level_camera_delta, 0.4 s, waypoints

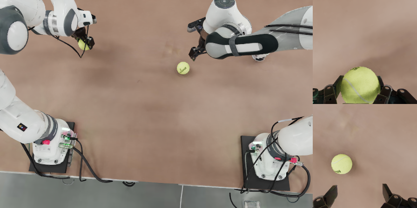R 237 926 555, -1 100 -1, 88 1 48, 85. L -374 1011 670, 0 100 -1, 88 0 -47, 66. Camera 1071, 1 95 31, 100 -1 0

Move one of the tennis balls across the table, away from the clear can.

R455525498502497499501 L490526506500500500460
